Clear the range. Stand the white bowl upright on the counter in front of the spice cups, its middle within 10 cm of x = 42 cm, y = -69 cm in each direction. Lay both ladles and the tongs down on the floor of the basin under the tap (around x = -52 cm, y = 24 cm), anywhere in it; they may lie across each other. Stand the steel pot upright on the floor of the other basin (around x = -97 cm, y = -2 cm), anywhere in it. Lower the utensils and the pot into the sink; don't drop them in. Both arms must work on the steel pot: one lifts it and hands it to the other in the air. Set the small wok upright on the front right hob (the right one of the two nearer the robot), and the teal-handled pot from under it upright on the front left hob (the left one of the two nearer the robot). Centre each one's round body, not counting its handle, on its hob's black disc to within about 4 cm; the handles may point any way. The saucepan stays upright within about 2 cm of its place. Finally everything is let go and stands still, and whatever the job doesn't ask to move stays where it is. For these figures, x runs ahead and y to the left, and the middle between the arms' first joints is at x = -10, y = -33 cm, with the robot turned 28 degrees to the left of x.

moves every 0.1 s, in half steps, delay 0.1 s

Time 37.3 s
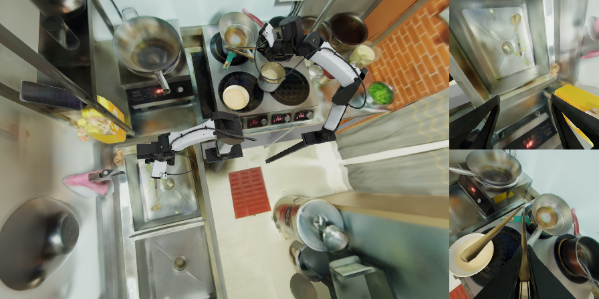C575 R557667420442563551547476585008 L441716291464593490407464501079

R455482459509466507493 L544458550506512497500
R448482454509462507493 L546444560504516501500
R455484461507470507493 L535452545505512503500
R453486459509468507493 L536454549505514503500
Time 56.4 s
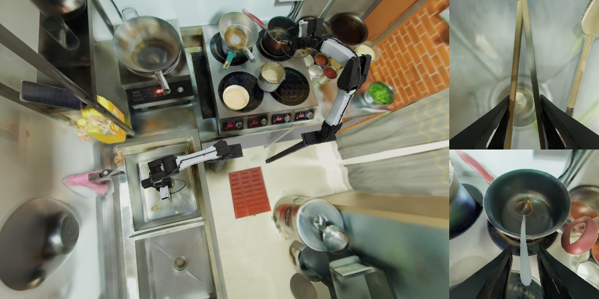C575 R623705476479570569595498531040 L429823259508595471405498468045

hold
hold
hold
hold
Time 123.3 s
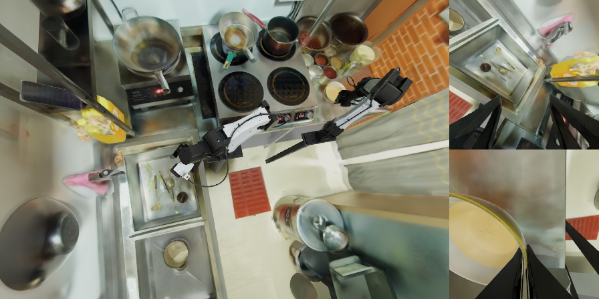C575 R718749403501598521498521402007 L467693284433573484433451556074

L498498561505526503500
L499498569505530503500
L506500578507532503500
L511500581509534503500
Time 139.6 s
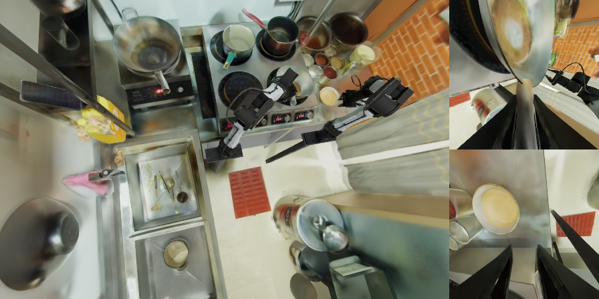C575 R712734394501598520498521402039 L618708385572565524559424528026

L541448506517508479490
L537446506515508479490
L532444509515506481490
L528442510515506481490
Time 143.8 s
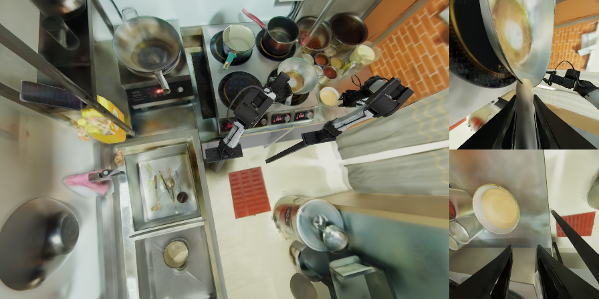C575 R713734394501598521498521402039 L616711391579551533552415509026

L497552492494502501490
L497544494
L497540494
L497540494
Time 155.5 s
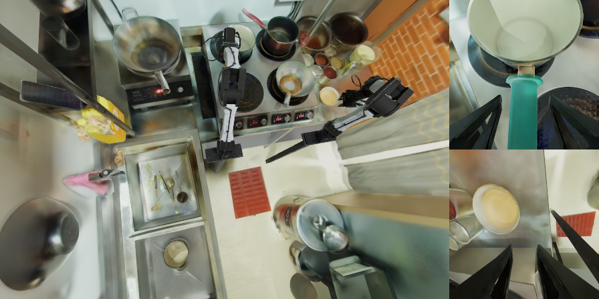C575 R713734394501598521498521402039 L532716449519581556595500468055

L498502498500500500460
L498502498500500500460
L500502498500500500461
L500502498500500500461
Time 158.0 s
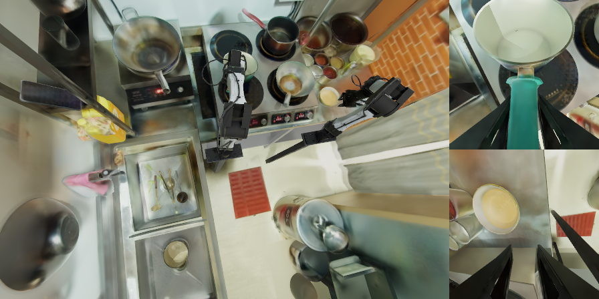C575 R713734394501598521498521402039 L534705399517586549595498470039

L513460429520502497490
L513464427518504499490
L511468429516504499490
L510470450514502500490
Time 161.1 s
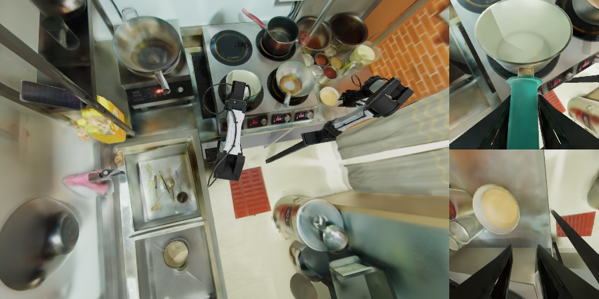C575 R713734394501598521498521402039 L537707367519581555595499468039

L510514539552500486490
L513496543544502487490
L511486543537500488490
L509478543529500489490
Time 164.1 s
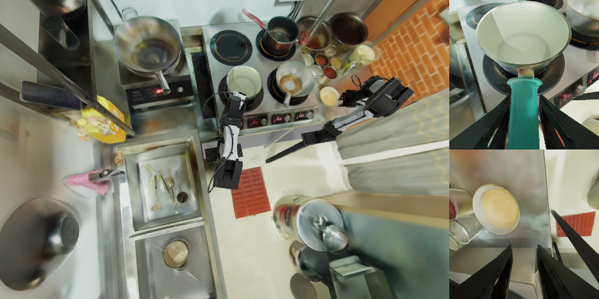C575 R713734394501598521498521402039 L539709376527554580594502467072

L494554473479498505500
L489600453459498509500
L488606451457496509500
L489594453459496507500
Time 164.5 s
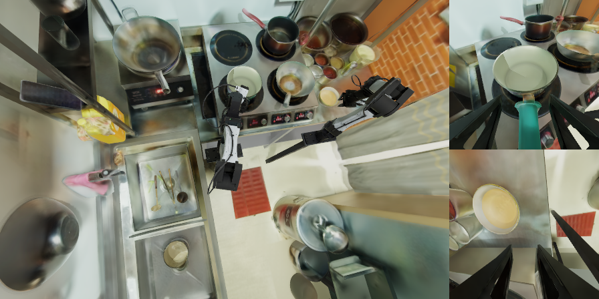C575 R713734394501598521498521402039 L540705378528548583594503466074

L481554434464498506500
L475516417472498504500
L475474417478498503500
L483444428480502503500
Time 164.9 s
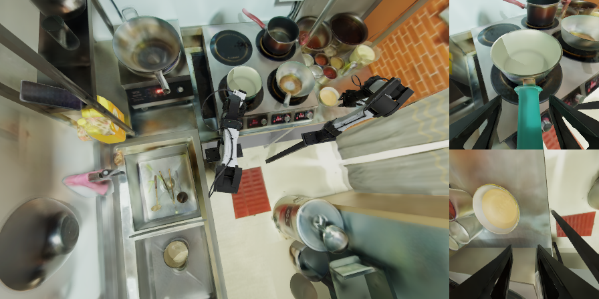C575 R713734394501598521498521402039 L537708372525554580595502469074

L497432466476504504500
L507434495474506502500
L510472496472506502500
L506504487476504502500
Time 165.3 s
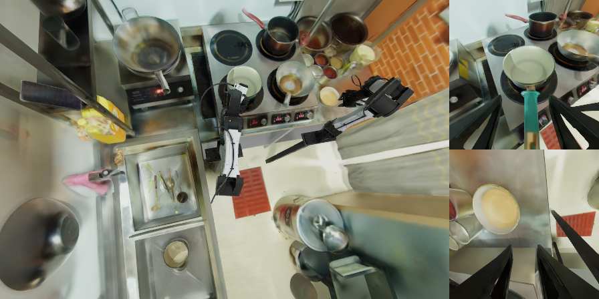C575 R713734394501598521498521402039 L535691372524553581595503470074

L506524471478504501500
L505524469482504501500
L506520473484504501500
L506516475486504500500
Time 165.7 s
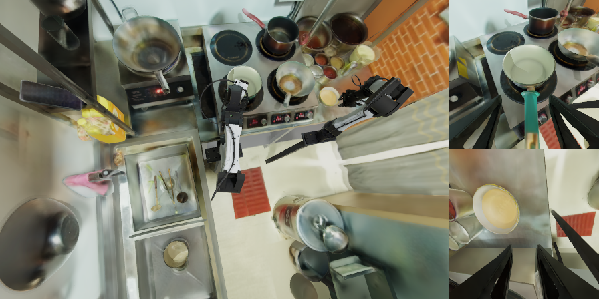C575 R713734394501598521498521402039 L535691373524557579595502470074

L504516477486504500500
L503510481490504500500
L502506488494502501500
L501504492
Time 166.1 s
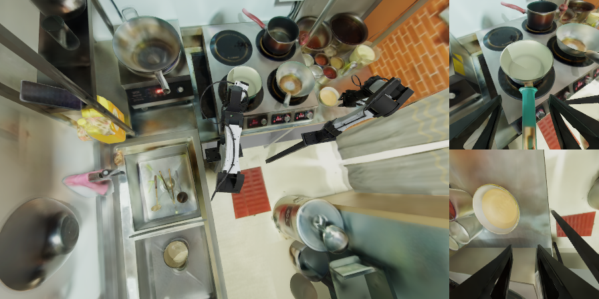C575 R713734394501598521498521402039 L536692370525560576595501468074

L501504496
L500500500
hold
L496498503
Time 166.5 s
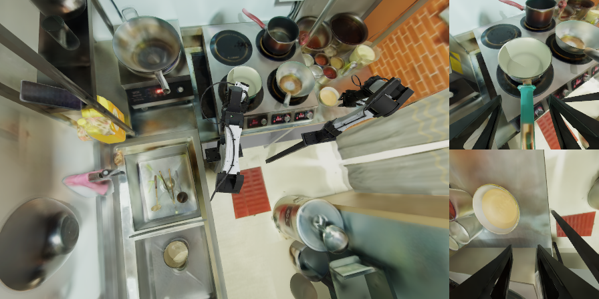C575 R713734394501598521498521402039 L536693369526562575594500467074

L496498503
hold
hold
hold
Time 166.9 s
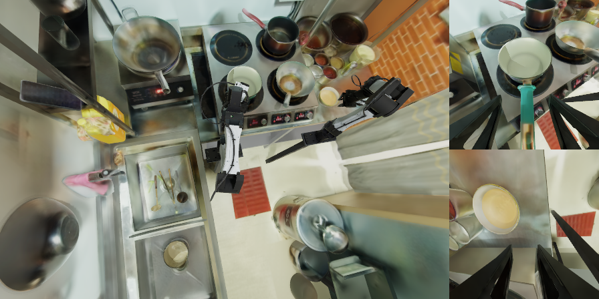C575 R713734394501598521498521402039 L536693369526562575594501467074

hold
hold
hold
hold
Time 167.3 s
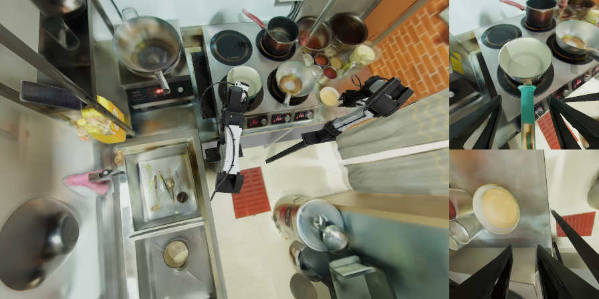C575 R713734394501598521498521402039 L536693369525562575595501468074

hold
hold
hold
hold
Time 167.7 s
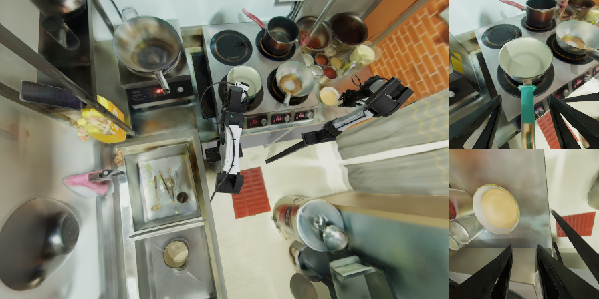C575 R713734394501598521498521402039 L536693369525562575595501468074

done
